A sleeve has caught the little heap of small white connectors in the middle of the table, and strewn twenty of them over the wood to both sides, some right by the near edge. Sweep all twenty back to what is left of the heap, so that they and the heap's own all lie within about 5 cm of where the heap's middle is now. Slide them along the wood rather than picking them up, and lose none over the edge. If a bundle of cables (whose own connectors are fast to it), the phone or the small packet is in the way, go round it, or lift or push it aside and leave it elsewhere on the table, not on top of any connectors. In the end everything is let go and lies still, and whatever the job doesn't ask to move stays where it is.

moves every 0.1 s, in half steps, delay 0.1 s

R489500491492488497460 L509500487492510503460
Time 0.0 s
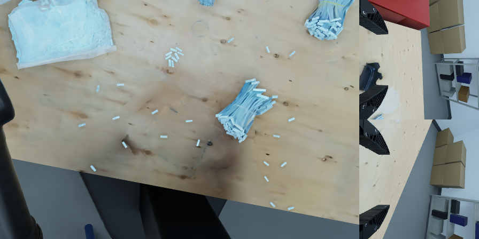C605 R636657293480559579597501523106e629616162 L472661296526559576595500468105e476619168

R478502480484478496460 L518502472485522507460
R474496480481472492460 L521498466481528512460
R470496479481470490460 L525500462481530512460e421472511
R470496479481468488474 L525500464481530512474e421470515
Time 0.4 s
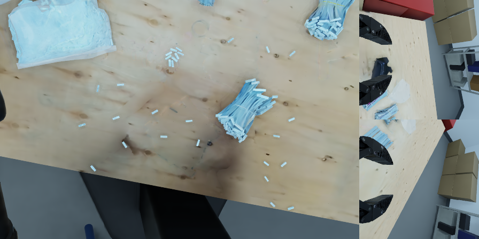C605 R631658288471568567592502538064e637613165 L476661291534569565589500454065e467616169

R468498479481468488485 L522504460479532514484
R470498479481470486494 L527502461481532516493
R470498479482470484500 L525500462484532518500
R468498479484468483500 L527502461484532518500
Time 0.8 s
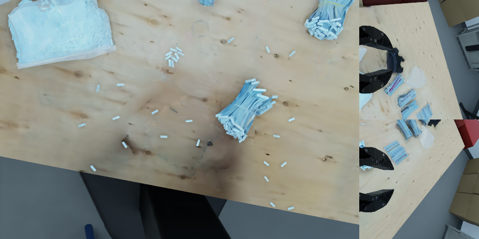C605 R625659283465580549582502557044e649607171 L480662282538580546576500435044e453610173

R468498477484468483500 L523502462486532519500
R470500477484468481500 L523502462486532519500
R470498479486468481500 L524504460486532519500
R470498479486468481500 L523504462488532521500
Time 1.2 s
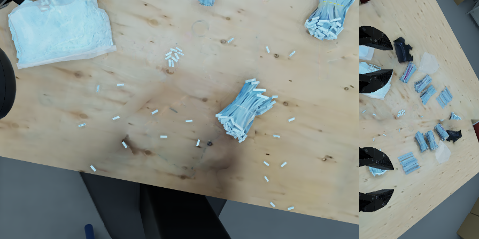C605 R618659277466589531567501574044e657599181 L485663274535589528560501420044e443602180

R472500479488468479500 L522506460490532521500
R472500479490468479500 L520506460490532523500
R470500477490468479500 L520506460490532523500
R472498477490470479500 L520506460494532523500
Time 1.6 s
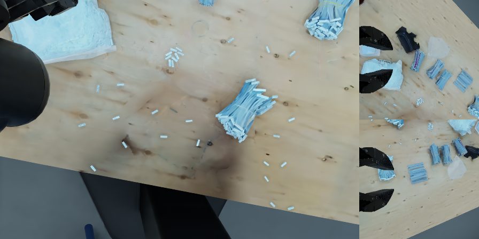C605 R612660272473595515549500587044e661592191 L489664266525596514540503408044e438596188

R472498477492470479500 L516508460494532523500
R474500476494468476500 L516510456494532523500
R474500474494468476500 L514508461496532524500
R474500476496468476500 L516510456498532522500
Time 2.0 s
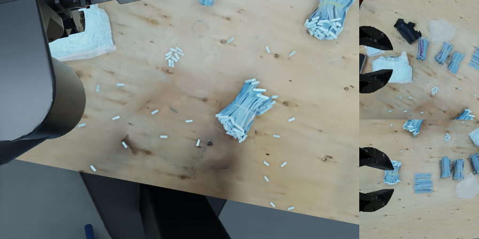C605 R607660267487599505529499596044e660587201 L492665258511599506518504402044e436591195

R470500477498468478500 L514512457500534520500
R469500471499464486500 L512514451499536512500
R469500469499462492500 L513514449500538504500
R475500468502462496500 L507514449502538500500
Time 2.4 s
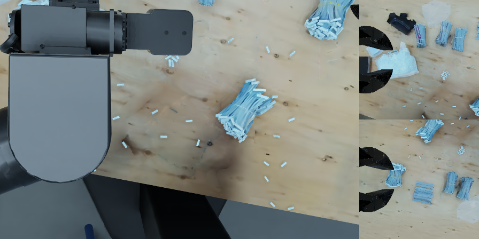C605 R601660261499600502505498600044e658583209 L495668250501600506492506400044e435589198

R475500466502462498500 L507518443500540500500
R477500466500462500500 L503520444498538500500
R477498466500462500500 L503520444500538500500
R481498468502462500500 L499522446500538500500
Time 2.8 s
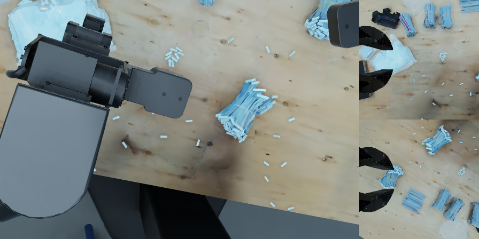C605 R595661254499600503477497597044e660581208 L497671240503600507465507407044e430584193

R481498466502462500500 L499526444500540500500
R483500467502462500500 L497526446500538500500
R483500467500462500500 L495528442498538500500
R485500467500462500500 L493530446500538500500
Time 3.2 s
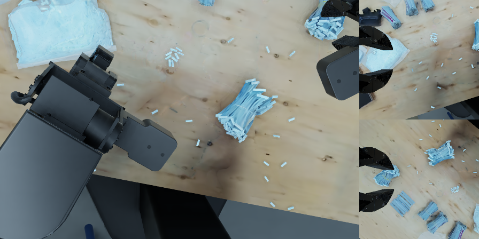C605 R592660248498600503454496589044e663579206 L497675231505600507443508419044e426579189

R485498467502462500500 L489534447500538500500
R487498467502462502500 L489538445500538500500
R487498467500462502500 L487538445500538500500
R491498469500462500500 L485542445498538500500
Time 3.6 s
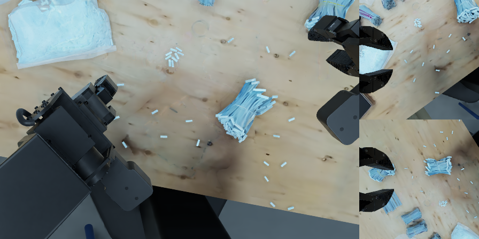C605 R588660240496600503428495570044e665577204 L496682219508599506420510441044e424575186

R491498469502462500500 L485544447498538500500
R493500469502462500500 L483546447500536500500
R493500467500462500500 L483546447500536500500
R495498468500462502500 L483542451498532502500
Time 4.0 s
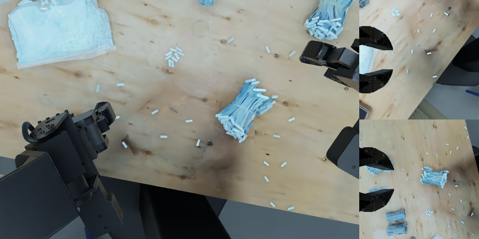C605 R586660233496600503412495547044e667575203 L495690209511599504407512466044e423575185

R497498468500462502500 L488538461498526500500
R499498468500464500500 L495530470498520500500
R497498468500464500500 L492522477498514500500
R499500468502462502500 L497512488500508500500
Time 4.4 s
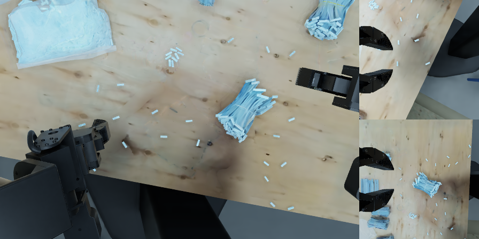C605 R585660226494600501402494521044e668573203 L493697203511599502402511483044e424576185

R501500470502462502500 L495506494
R503500468500462500500 L500502496
R501498470500462500500 L498502496
R503500468500462502500
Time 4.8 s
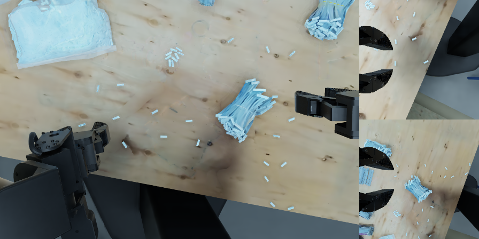C605 R585660219493600500400493493044e668572203 L493698202511599502402511485044e424577184

R501500468500462502500
R505500467500462500500
R503500470500462502500
R503502468498462502500
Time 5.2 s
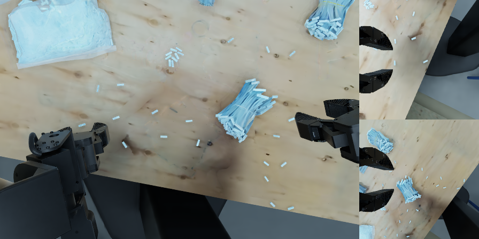C605 R586660213493600498406492466044e668571204 L492698201511599501402511485044e424577184

R505504467498462500500
R507508467500462500500
R507510469500462502500
R507514467500462502500
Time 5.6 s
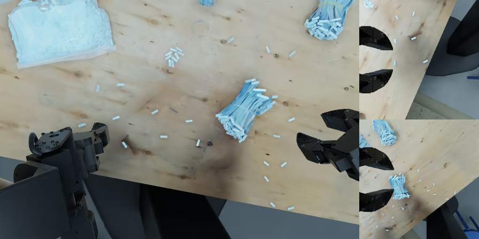C605 R587662206493600495420491441044e667572206 L492698201511599501402511485044e424577184

R505518471500466500500
R504514476498478500500
R502514482498484500500
R505516486498486500500
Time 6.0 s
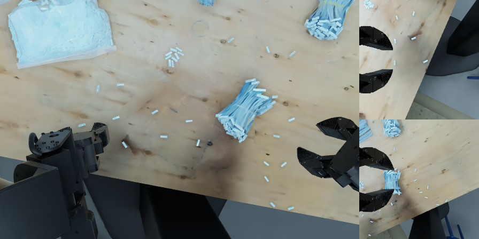C605 R588664201494600494433491426044e665573207 L492698201511599502402511485044e424577184

R503516486498488500500
R503514488500490500500
R503512488498490500500
R503512488498490500500
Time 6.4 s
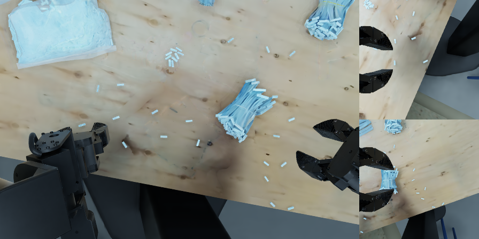C605 R589667199494600493440491421044e664575208 L492698201511599502402511485044e424577184

R503514492500490500500
R501510490498494500500
R501504494
hold
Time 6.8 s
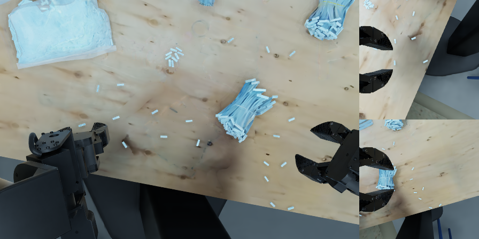C605 R589669197494600492444490418044e663576208 L492698201511599502402511485044e424577184

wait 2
R503528488500488500500
R506554477500476500500
R507564471498476498500
R508566473498480498500
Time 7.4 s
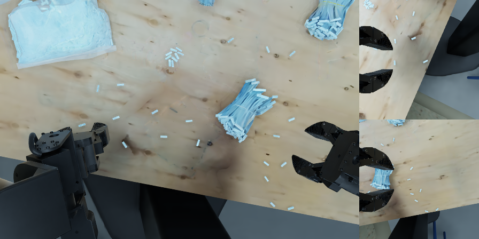C605 R590676196495600492453491412044e661579208 L492698201511599502402511485044e424577184

R506564477498482500500
R504556480496486500500
R503540486498492498500
R501532490500494498500
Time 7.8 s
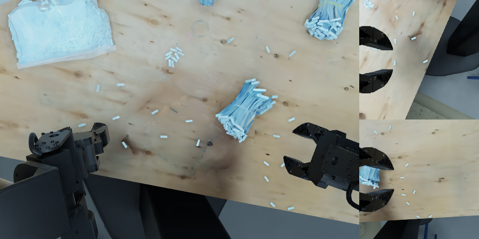C605 R591688192496600491464490407044e658585208 L492698201511599502402511485044e424577184

R501530492498494500500
R501526492
R502520496500498500500
R499516494500496500500
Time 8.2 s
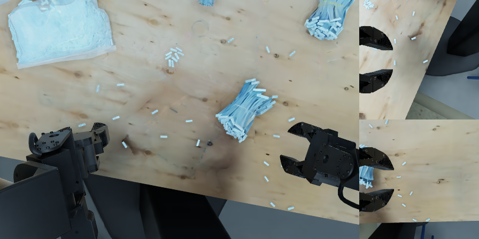C605 R592694191497599490467490406044e656587208 L492698201511599502402511485044e424577184

R499514494
R500514496
R500516496500498500500
R498516496
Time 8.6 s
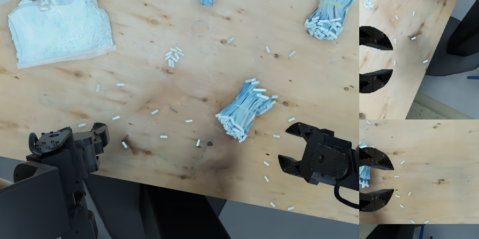C605 R592696191497599490468490406044e655588208 L492698201511599502402511485044e424577184

R498510496
R498504498
hold
hold
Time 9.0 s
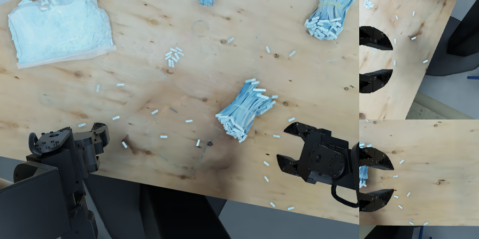C605 R592698190497599490469490405044e654589208 L492698201511599502402511485044e424577184

hold
R498510498 L496508502500498500500
R498520500 L494516505500496500500
R500522498 L494520503500494500500
R500522500 L496522502
R500520498498502500500 L498520500500494498500
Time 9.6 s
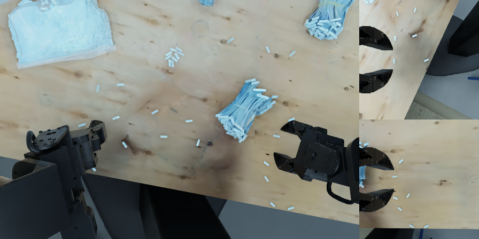C605 R591702190497599491469490405044e653590208 L491701202510599502402510483044e425578184

R500518498 L500518502500494498500
R500514500 L500514500
R500512498500502500500 L502512502500496500500
R500510500 L502510502500494500500
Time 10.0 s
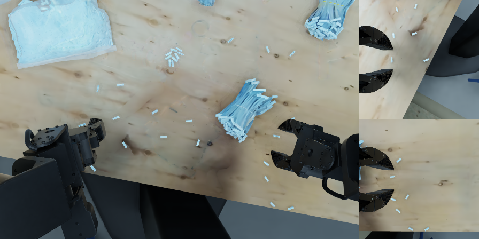C605 R591705190497599490468489406044e652591208 L491705202511599502403511480044e426580184

R500510498 L502508500
R498510500 L500508500
R498510498 L500510502
R500510500 L500510502
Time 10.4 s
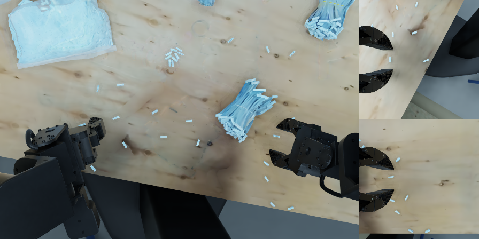C605 R591707190497599490467489406044e651592208 L491707202510599502403511478044e427582184

R500512498 L502510502
R500510500 L502510502
R500508498 L502508502
R500506500 L502506500
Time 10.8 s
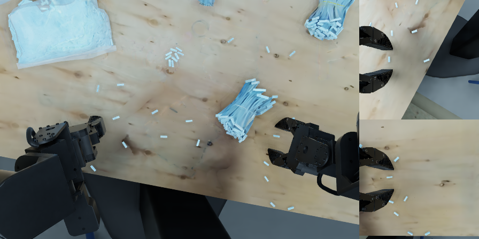C605 R591709190497599490467489406044e651593207 L491709202510599502403511477044e427583184

R500504498 L502504500
R498504500 L502504500
R498504498
R500504500 L502504500
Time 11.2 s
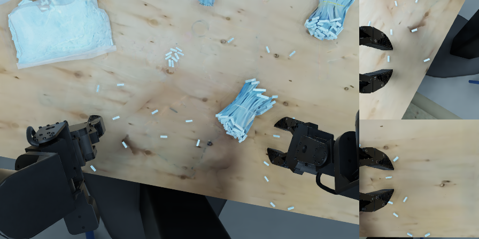C605 R591710190497599490467489406044e650593207 L491710202510599502403511477044e428583184

R500504500 L502504500
R500506498 L502506500
R500508500 L502506500
R500506500 L502506500
R500508500 L502506500
R500508500 L502506500
R500508500 L502506500
R500508500 L502506500
R500508500 L502506500
R500508500 L502506500
R500508500 L502506500
R500508500 L502506500
R500508500 L502506500
R500508500 L502506500
R500508500 L502506500
R500508500 L502506500
R500502500 L502506500
R500496500 L502506500
R498496498 L502506500
R497498494500498500500 L502506500
R495498486500492500500 L502506500
R492498479500488500500 L502506500
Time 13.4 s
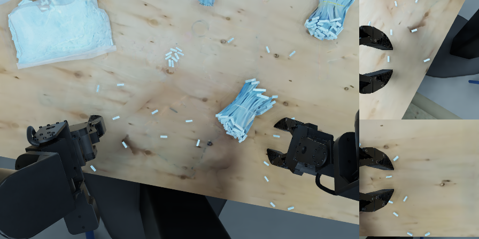C605 R591710190497599490468489406044e650593207 L491710202510599502403511477045e428584184

R488498461500502502500 L502506500
R487500449500518500500 L502506500
R489500445498530500500 L502506500
R486500457498536500500 L502506500
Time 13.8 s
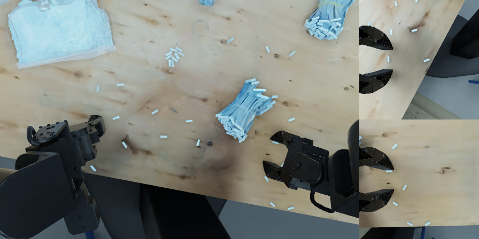C605 R589710182496599491463490408044e650596203 L491710202510599502403511477045e428584184

R491498467498538500500 L502506500
R490500475500538500500 L502506500
R490500479500538500500 L502506500
R486500479500538500500 L502506500
